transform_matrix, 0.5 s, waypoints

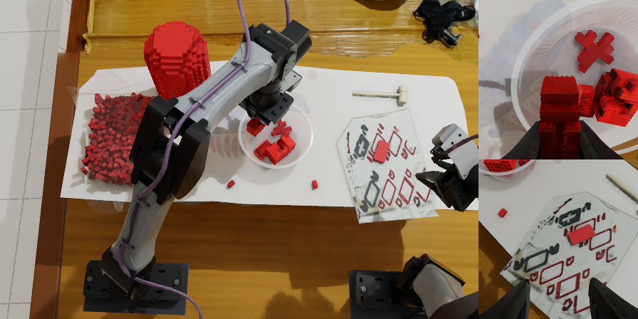R 210 -287 174, 44 46 -77, 72 -70 -1, 42. L 345 25 94, -3 3 -100, -58 -81 0, 24. Camera -47 50 933, 33 2 -94, 4 -100 -1
right matrix: 0.537 0.719 0.442 0.210 0.548 -0.695 0.465 -0.287 0.641 -0.008 -0.767 0.174; gripper: 0.042
left matrix: 0.811 -0.584 -0.030 0.345 -0.583 -0.812 0.026 0.025 -0.040 -0.004 -0.999 0.094; gripper: 0.024

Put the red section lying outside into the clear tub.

right matrix: 0.537 0.719 0.441 0.210 0.548 -0.695 0.465 -0.288 0.641 -0.008 -0.768 0.174
left matrix: 0.824 -0.567 -0.015 0.349 -0.567 -0.824 0.009 0.018 -0.017 0.001 -1.000 0.060; gripper: 0.000
